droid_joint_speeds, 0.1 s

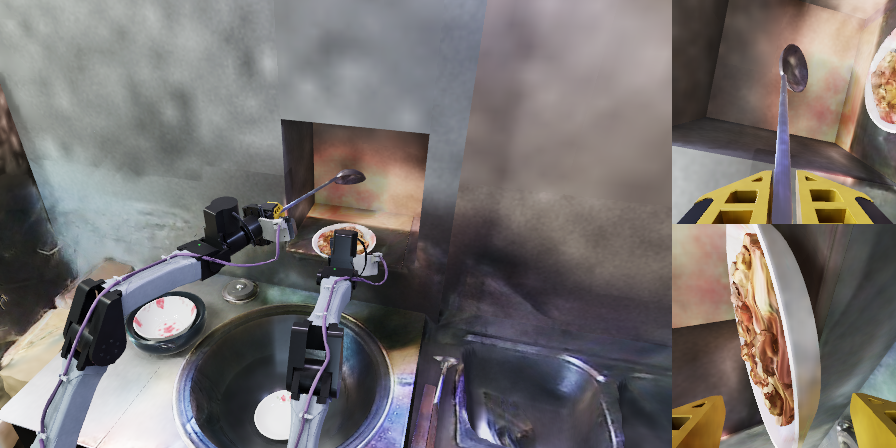R joints 5 148 140 -15 -10 86, 708 -138 204, 89 25 -39, -37 -10 -92, 65. L joints -20 127 119 8 1 77, 626 -3 370, 93 -36 0, -9 -21 -97, 8. Camera -302 -391 943, 83 22 -52, 26 -97 0

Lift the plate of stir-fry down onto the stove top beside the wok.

[-0.02, 0.03, 0.10, -0.05, -0.10, -0.04, 0.32, 0.00, 0.00, 0.00, 0.00, 0.00, 0.00, 1.00]
